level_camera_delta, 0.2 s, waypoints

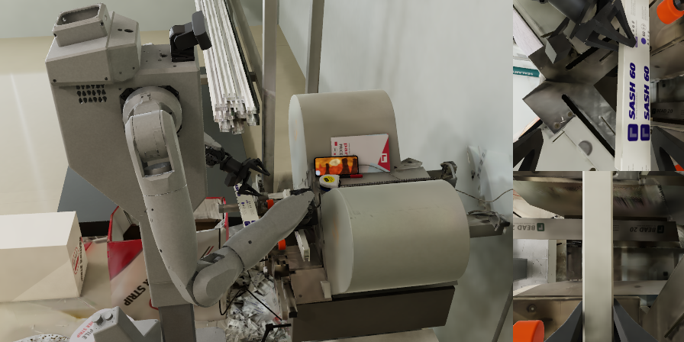R 147 1265 1504, -2 89 46, 99 -5 15, 21. L 20 1176 1636, 84 27 -47, -36 93 -9, 87. Camera 1340, 0 56 83, 100 0 0

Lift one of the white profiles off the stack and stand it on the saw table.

R499518503501500502479 L472517515499501521501
